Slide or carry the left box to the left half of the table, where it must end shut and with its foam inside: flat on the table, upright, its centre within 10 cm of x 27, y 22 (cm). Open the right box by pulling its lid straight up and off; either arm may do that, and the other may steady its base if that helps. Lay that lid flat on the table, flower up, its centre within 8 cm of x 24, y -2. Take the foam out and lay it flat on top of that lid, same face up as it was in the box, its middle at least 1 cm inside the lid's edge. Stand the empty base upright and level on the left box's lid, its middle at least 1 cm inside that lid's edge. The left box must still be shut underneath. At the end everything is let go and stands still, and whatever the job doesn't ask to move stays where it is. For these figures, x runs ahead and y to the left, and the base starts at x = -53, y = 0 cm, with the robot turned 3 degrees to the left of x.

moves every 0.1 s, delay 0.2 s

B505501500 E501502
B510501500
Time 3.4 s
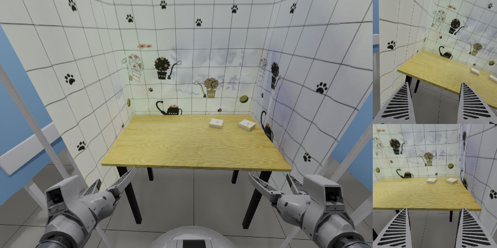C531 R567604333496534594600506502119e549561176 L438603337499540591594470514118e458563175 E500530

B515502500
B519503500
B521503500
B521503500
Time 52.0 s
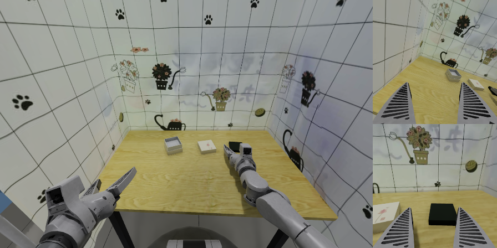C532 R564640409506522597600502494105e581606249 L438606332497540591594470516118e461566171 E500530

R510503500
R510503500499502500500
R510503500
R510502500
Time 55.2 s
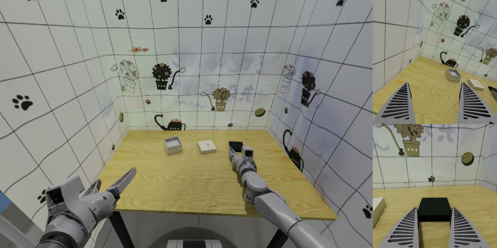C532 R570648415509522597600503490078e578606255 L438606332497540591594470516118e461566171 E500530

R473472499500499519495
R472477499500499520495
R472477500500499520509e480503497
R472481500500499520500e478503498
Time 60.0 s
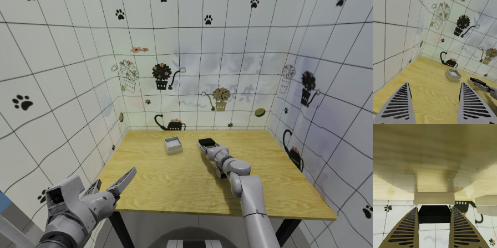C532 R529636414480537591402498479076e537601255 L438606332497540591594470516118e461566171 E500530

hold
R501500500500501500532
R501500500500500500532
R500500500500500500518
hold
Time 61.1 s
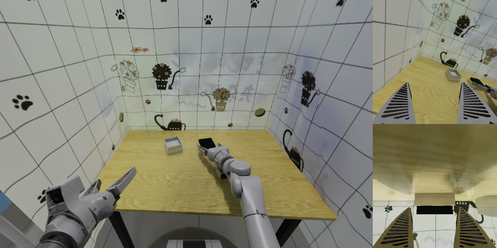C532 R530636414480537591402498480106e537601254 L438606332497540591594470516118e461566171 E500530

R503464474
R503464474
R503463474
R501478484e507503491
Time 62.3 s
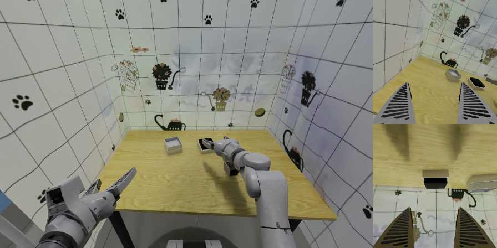C532 R533614400481537591402498480106e538602243 L438606332497540591594470516118e461566171 E500530

hold
hold
hold
hold
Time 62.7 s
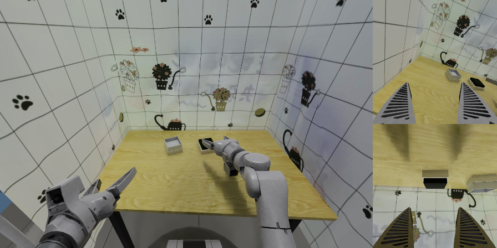C532 R533614400480537591402498480106e538602243 L438606332497540591594470516118e461566171 E500530

hold
hold
hold
hold
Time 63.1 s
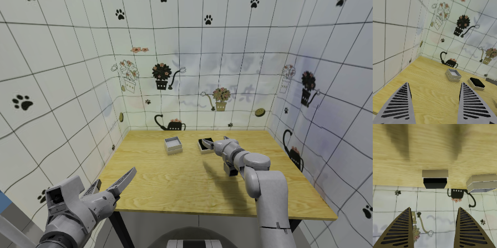C532 R533614400480537591402498480106e538602243 L438606332497540591594470516118e461566171 E500530

hold
hold
hold
hold
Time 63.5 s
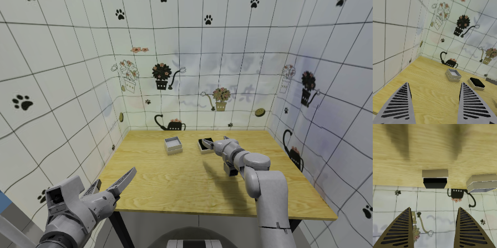C532 R533614400480537591402498480106e538602243 L438606332497540591594470516118e461566171 E500530

done
